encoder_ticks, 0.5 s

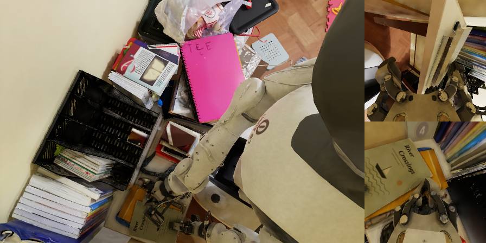R joints -51 -108 -5 -51 -68 11 21, 267 335 40, 35 73 -58, 93 -23 27, 0. L joints 142 -95 -95 -100 -15 -11 9, 111 348 -18, 68 33 -65, 58 29 76, 114. Camera 229 135 987, 8 -14 -99, -85 -52 0
1471,822,1986,1471,1272,2178,2292,0,3662,971,968,908,1872,1928,2145,114

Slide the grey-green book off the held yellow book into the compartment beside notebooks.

1469,821,1983,1474,1273,2176,2295,0,3699,960,980,877,1885,1922,2150,112
